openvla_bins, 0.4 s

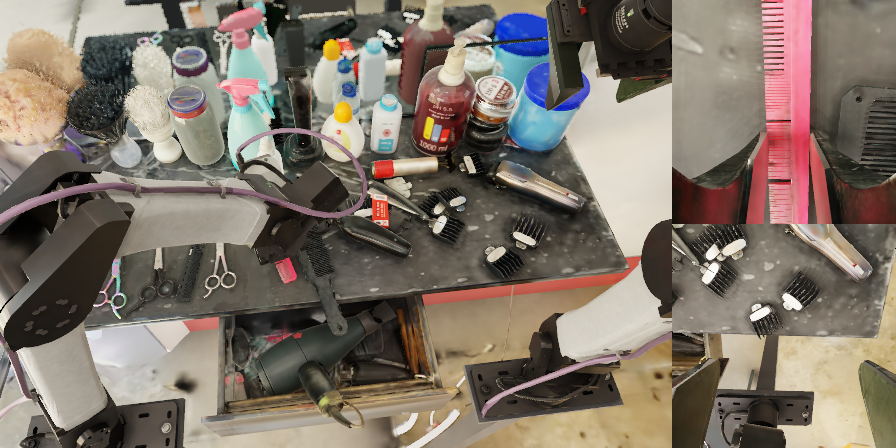R 308 -160 575, -6 10 99, 99 -12 8, 87. L -101 34 793, -24 -6 97, 92 -34 21, 25. Camera 709, 0 -53 -85

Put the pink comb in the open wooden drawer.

128 128 128 128 128 128 255 132 130 112 128 128 128 36
